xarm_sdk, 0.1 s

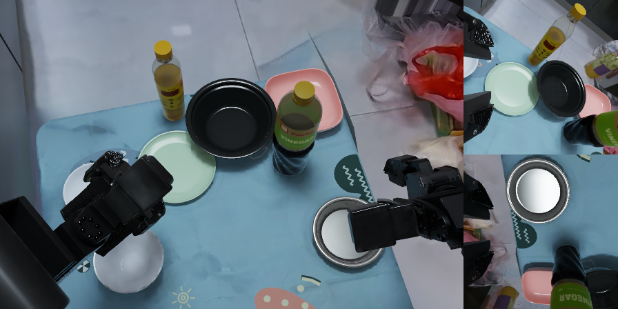R 414 -269 131, 47 -2 -88, 88 1 47, 28. L 509 104 146, 60 -32 -73, -76 -51 -40, 43. Camera 167 39 921, 41 -9 -91, -22 -97 0
right.set_servo_cartesian([413.9, -268.7, 131.1, 152.1, 1.1, 89.8])
right.set_gripper_position(286)
left.set_servo_cartesian([508.7, 104.2, 145.8, -151.1, -33.2, -73.0])
left.set_gripper_position(445)

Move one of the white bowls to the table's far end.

right.set_gripper_position(288)
left.set_servo_cartesian([482.4, 115.5, 135.9, -148.8, -27.3, -78.8])
left.set_gripper_position(367)
